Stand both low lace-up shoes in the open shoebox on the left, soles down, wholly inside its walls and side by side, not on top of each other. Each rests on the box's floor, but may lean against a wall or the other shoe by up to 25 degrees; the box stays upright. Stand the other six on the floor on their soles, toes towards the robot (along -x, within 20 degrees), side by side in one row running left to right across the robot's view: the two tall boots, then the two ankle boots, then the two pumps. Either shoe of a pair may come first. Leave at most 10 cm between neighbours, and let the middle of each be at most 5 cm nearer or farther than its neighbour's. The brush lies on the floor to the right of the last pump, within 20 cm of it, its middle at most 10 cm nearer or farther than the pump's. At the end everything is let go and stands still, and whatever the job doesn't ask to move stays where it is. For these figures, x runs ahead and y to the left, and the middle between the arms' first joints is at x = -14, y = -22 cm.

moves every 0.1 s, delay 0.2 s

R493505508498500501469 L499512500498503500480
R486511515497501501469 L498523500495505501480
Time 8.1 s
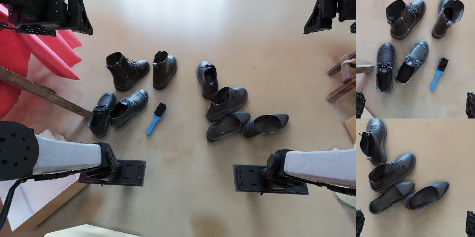C562 R578558334505587549600498492094 L431558342503587549600498496094

R475521530494504502474 L495544503492511502474
R468528542493507503490 L494554506492517503483
R464535550492510503493 L493565510492522503486
R463536554492512503500 L494569514492526502494
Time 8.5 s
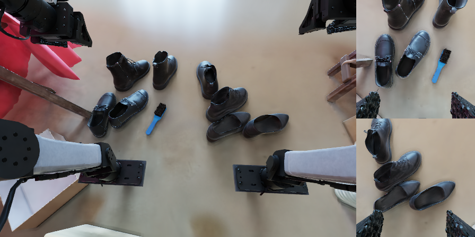C562 R569563340502590543600500495054 L429571340505592538600499491059

R461534555493512503500 L493572517493528501500
R460531556494512503500 L492574517494529501500
R460532554495511502500 L492575514494528499500
R459536552494509502500 L493575512493527498500
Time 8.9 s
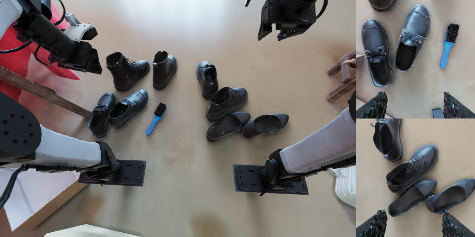C562 R554578356501596530599503490052 L426597341512597521595495469053

R460542549494507502500 L493574510492523496500
R462547547494506502500 L494572508492521495500
R465553542494505501500 L498562505494514495500
R466557539494505501500 L503553502496509495500
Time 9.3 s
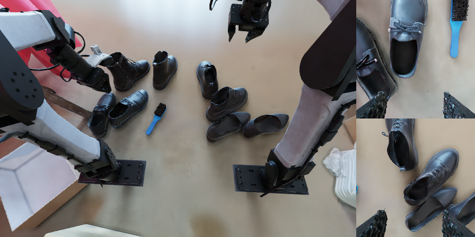C562 R540593372500598521599503485052 L423622343518598505586487450053

R468559535494504502500 L508537496497505495500
R470560532495503502500 L510527492496503495500
R476553526497502502500 L510515493497502496500
R480547521 L508508494497502496500
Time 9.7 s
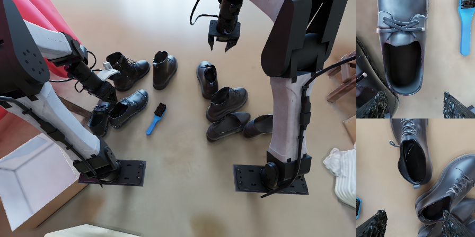C562 R530615385501599514598502482052 L423637343520598499582482446053

R486534511498501501500 L507504495498501496500
R491526504498501501500 L508504494497501496500
R493515500 L508504493497501496500
R494510498 L508503492497501496500
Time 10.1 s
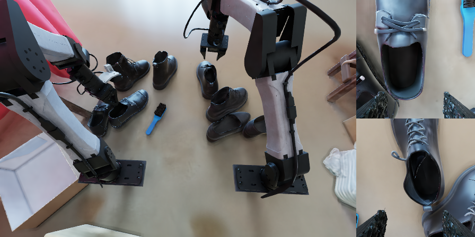C562 R528626389501599512598502481052 L423637343520598499582483446053

R495510495497500500500 L507503492497501496500
R495510494496500500500 L506502494497501497500
R495510493496500500500 L504501495498501498500
R495510493496500500500 L503500495
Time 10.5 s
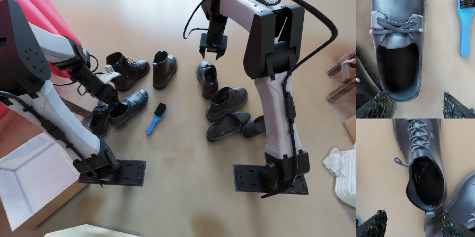C562 R527625390500599514598503481052 L424638342523597498582480446053

R496510493496500500500 L502499496
R497509494496500500500 L501499497
R499507495497501500500 L501498497
R501503497 L501499498
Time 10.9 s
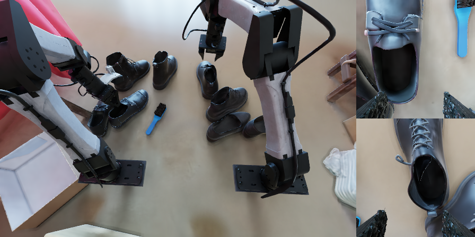C562 R526627389500599513598503481052 L425638342524597497581479445053

R501499498
R501498499
R501498499
R501498499
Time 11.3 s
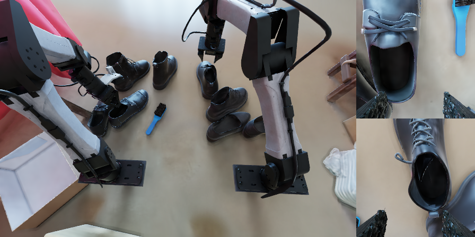C562 R526628389500599511598502481052 L425639341524597496581478445053

R501498499
R501498499
R501498499 L499499501
R501498499 L499499501
R501498499 L499499501
R501498499
R501498500
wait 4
R499508500501499500500 L501509499
R498518499500498500500 L504519498
R495534502502497500500 L507536499501501501500
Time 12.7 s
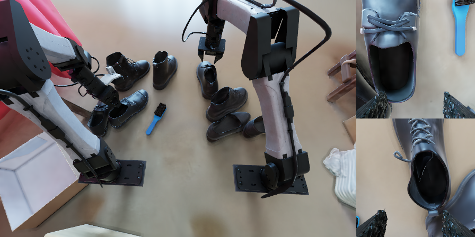C562 R526630387501600509598501481052 L426639340524597496581477445053

R492542510506496501500 L508549505504501501500
R490544516507496502500 L507554509504500501500
R490542520508496502500 L506551512505498502500
R490537520507497502500 L504540516506498502500
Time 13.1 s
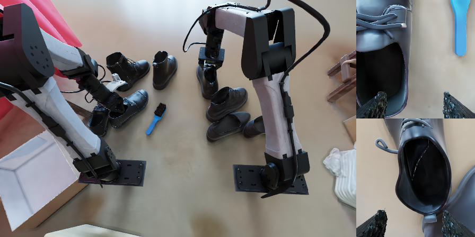C562 R527641384502600506598500481052 L429650337525597493579476444053

R493536513504497501500 L503533515506497502500
R494531508502497501500 L502526509503497501500
R495526505501497500500 L502522503
R495520504501497500500 L502516502
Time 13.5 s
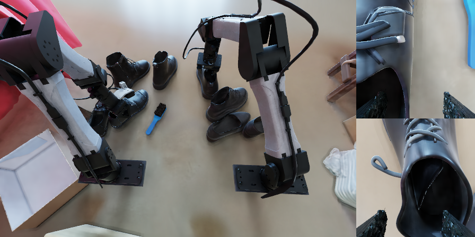C562 R526649388500600509598501481052 L431659339524597496579478442053

R496515504502497500500 L501512502
R496512504502497500500 L500509503
R495511504502497500500 L500509502
R496511504502497500460 L500509502
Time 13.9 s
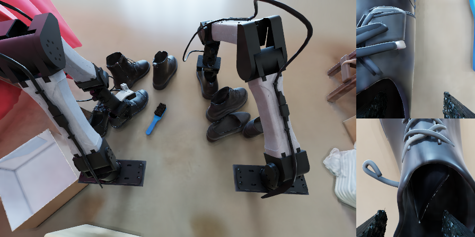C562 R526651388500600509598501481052 L431661339524597496579479442053

R496511504502497500460 L500509501
R496510502501498500467 L501507501
R501510500500499499487 L500504501
R503507500500500499493 L500502501
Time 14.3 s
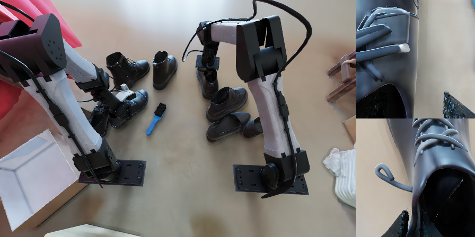C562 R524652389498599511599503484007 L431663339524597496580478444053

R503507500500500499494
R503507500500500499494
R503507500 L500500499499501500460
R503507500 L500500499499501500460
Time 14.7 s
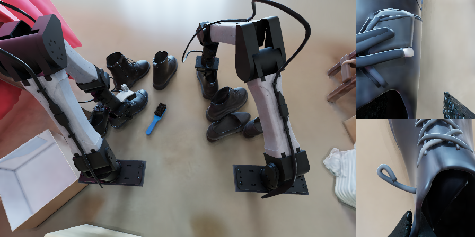C562 R524652389499599511599503484006 L431663339524597497580479444043

R503507500 L500500499499501500467
R503507500 L500499499499501500486
R503507500 L500499499499500500493
R503507500 L500499499499500500494
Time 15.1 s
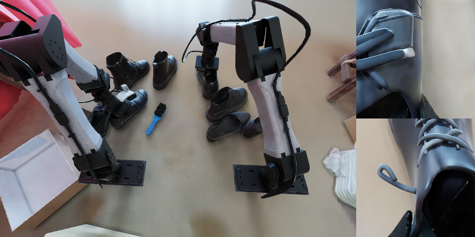C562 R524652389499599511599503484006 L431663339524597497580479444007

R503507500 L499499499499500500494
R503507500
R503507500
R503498498
R504490495498500499494
R504476493 L502491496498500500495
R504462491 L505482493
R503456494 L509468490497500500495
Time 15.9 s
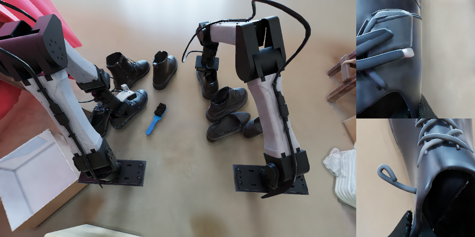C562 R524652389499599511599503484006 L431663339524597497580478444006

R503450496500500499494 L512454487497499500495
R503450496 L511453496502500500495
R502453501503501500494 L508459504506500500495
R501454504505501500494 L505474505506499500495
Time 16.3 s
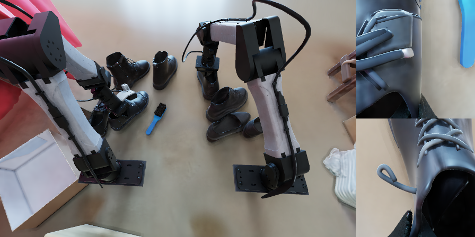C562 R524650387500600507599501484006 L434655336524597491580476445006

R501455504505501500494 L504484504504499499495
R501455505505501501494 L503488505505499499495
R501455504505501501494 L502489507506499500495
R500456506505501501494 L502489509506499500495
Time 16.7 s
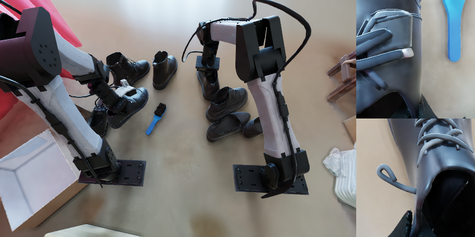C562 R525650386500600506599501484006 L435651335523597490580475445006

R499459510507501501494 L502489509506500500495
R498466515509500502494 L502490509506500500495
R498476515508500501494 L502494507505500499495
R499489511505500501494 L502498504503500499495
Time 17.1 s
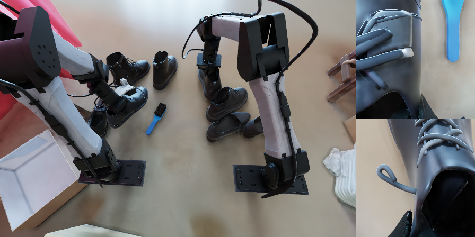C562 R525642385500600506599501484006 L435649336523597493580478445006

R500501506 L501500503
R502508501 L501500504
R502508499 L501500505
R502508499 L501500504
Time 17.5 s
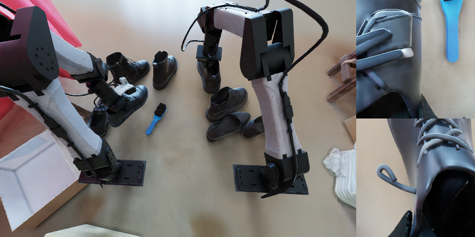C562 R524637388498599511599503484006 L435648336523597494580478444006

R501508498 L500500504
R501508498 L500500503
R501508498
R501508498
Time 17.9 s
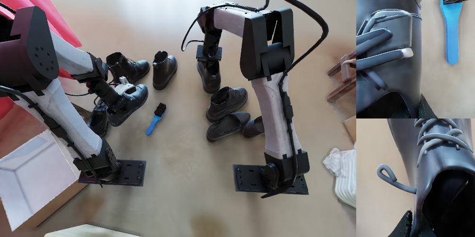C562 R524637388498599511599503484006 L435648337523597496580478444006

R501507499
R501506500
R501505500
R500505500
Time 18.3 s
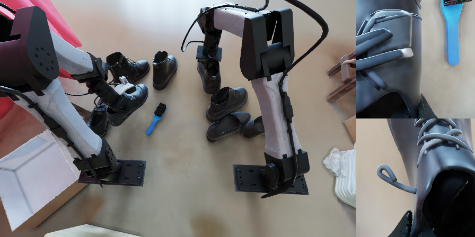C562 R524638387499599510599503484006 L435648337524597496580478444006

R500505500
R500505500
R501505500
R501505500
R501504500
R500503500
R500503500
R500502500
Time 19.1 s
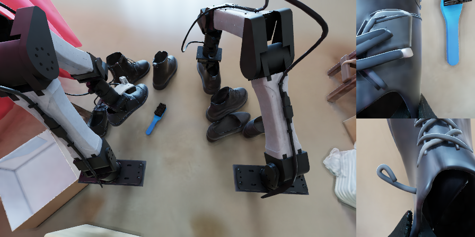C562 R524638387499600510599503484006 L435648337524597496580478444006

hold
hold
hold
hold
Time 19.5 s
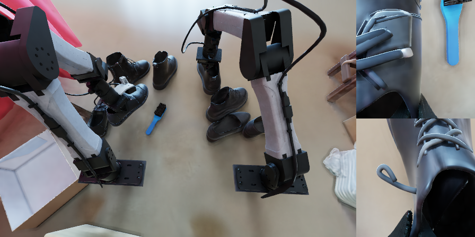C562 R524639387499600509599503484006 L435648337524597496580478444006

R499486503504494498494 L493492494500497500495
R497473505507487496494 L487483489499494500495
R496453503511471492494 L478466473497490500495
R493434501515458490494 L470453457493486500495
R489422489514446489494 L467446442489485499495
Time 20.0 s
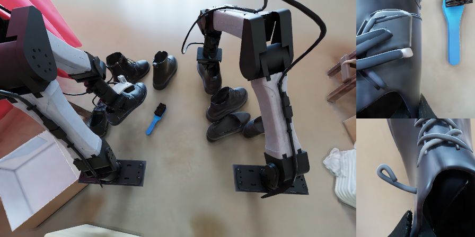C562 R526639387502599510600499494006 L432644337523597500583481447006

R486413483514440491494 L467446432486485497495
R486424474511440494494 L465451428486486497495
R488442465507443495494 L463452430487487497495
R491464455501447497494 L455459436490486499495
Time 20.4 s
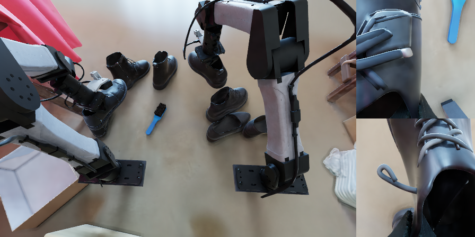C562 R524624380503598518589489545006 L419627322524597502592478469006

R491477450497450499494 L450466440493484500495
R486484446496450501494 L446479439493482500495
R481484442495448503494 L445488438493481500495
R471485441496445505494 L445499438493481499495
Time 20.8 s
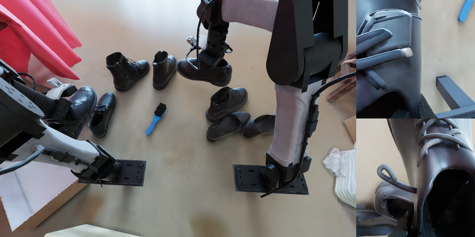C562 R527621364504599512557488582006 L401616306521598506598479495006

R464486442496443506494 L446508438493480497495
R456493443495443506494 L447517439493479495495
R451499445494443506494 L447521441494479496495
R443506449493444506494 L447525444495480497495
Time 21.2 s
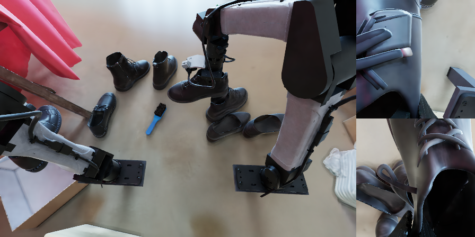C562 R522622346503600504506496600006 L383617286519598509594479526006

R439509451492444506494 L449527446495480497495
R435518455492447508494 L457526454495484497495
R434531456490449508494 L465525460496486496495
R446541462489461509494 L477519470497490496495
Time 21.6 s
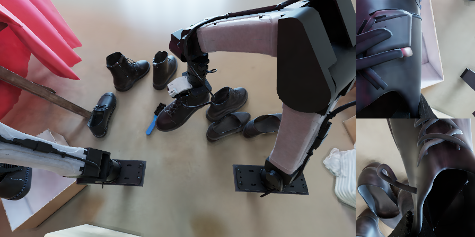C562 R506625334502600503451499587006 L366624269519598512585478548006

R458543468489471510494 L486516477497492495495
R475533478491485511494 L495510485497495495495
R487526482491494509494 L500507490497497495495
R495520483491498506494 L503506492497498496495
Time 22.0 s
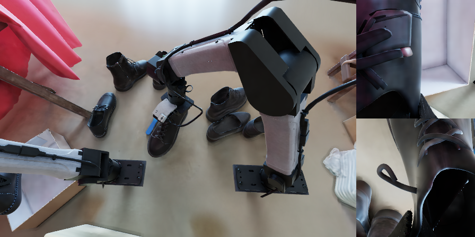C562 R493639326499600498424501565006 L359629263518598513580478556006

R497518483490499505494 L504506492498499495495
R498516481490500504494 L504506492498499495495
R500516479489500503494 L504506493498499495495
R500511479489500503494 L505505493498499496495
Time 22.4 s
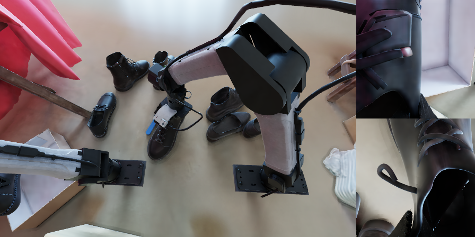C562 R492645326498600499423499563006 L358629263518598513580478556006

R499506480489500503494 L506502495498499496495
R499503481489500503494 L506500498499500497495
R498501481489500504494 L505500500
R498501481489500504494 L504500501
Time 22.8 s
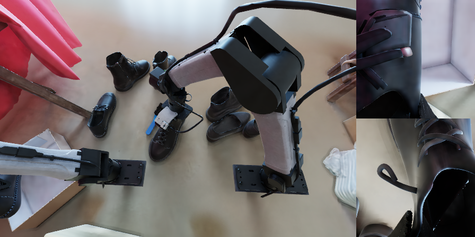C562 R493647326498600498423500563006 L358630261520597511579478557006

R498501481489500504494 L503500501
R499501482490500503494
R501501484491501502494
R502501487493501501494
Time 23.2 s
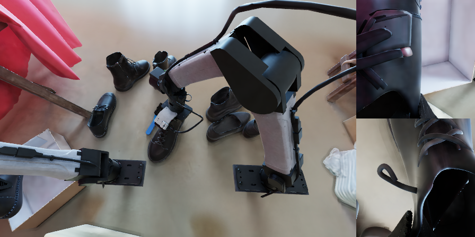C562 R492647324496600495422500563006 L359630261522597511579476557006

R503501490494501500494
R503500493496501499494
R503500496
R502500498
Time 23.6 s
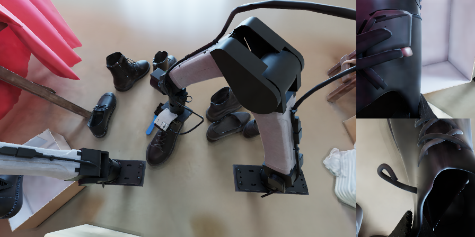C562 R492648321495599490423503563006 L359630261522597511579476557006

hold
hold
hold
R500505501 L501503500
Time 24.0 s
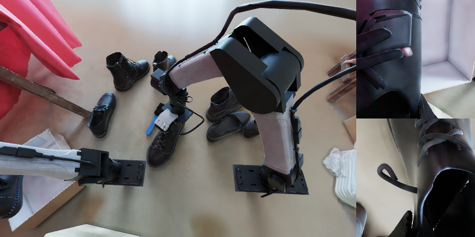C562 R492648321495599489423504563006 L359630261522597511579476557006

R500510501 L502506501
R500514501 L501510501500499501495
R498515502 L501515501
R496511504502500502494 L498520503
R496510505503500502494 L496523505
R496510505503500502530 L492525508
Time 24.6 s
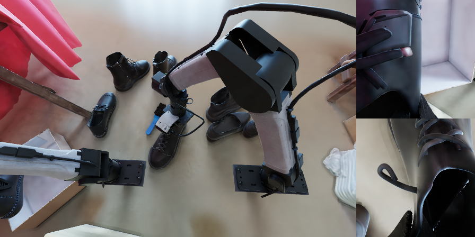C562 R494650320497599487423507563006 L360632261522597511579476557006

R496510505503500502530 L490525510500499503495
R496509506503500502521 L488526510500500504495
R498509507504500500500 L487526508501501505495
R503495505502500499500 L488531501503502507495
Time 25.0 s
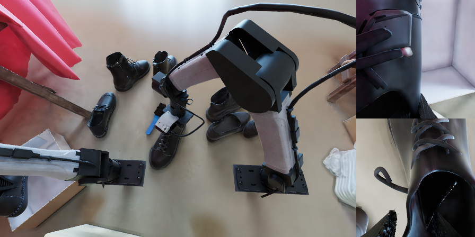C562 R492651320494599487423504563035 L357638262521597511578477558006

R506479504501500497500 L489535496506502509495
R509461504500500497500 L493539494508502510495
R509445505500500496500 L494541491509502511495
R509441508502506497500 L497541493509502510495
